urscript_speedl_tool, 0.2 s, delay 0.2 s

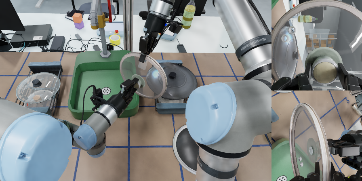R 43 480 535, -29 84 -46, -45 -54 -71, 17. L 15 578 485, 54 8 84, 4 -100 6, 46. Camera 869, 2 79 62, 100 -3 0

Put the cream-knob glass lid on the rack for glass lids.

speedl(in_tool([0.038, 0.001, -0.083, 0.00, 0.00, -0.01]), a=5) # right
rq_move(112) # right
speedl(in_tool([0.009, 0.003, -0.003, 0.02, 0.00, 0.00]), a=5) # left
rq_move(237) # left
